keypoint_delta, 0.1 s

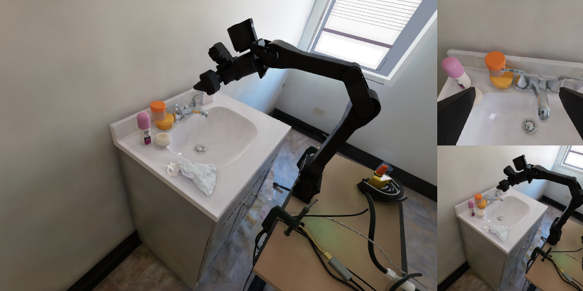R -3 294 634, -71 60 37, 46 0 89, 86. Camera 519, 10 66 74, 99 -15 0

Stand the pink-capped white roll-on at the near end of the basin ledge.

R441549488496495477482495493
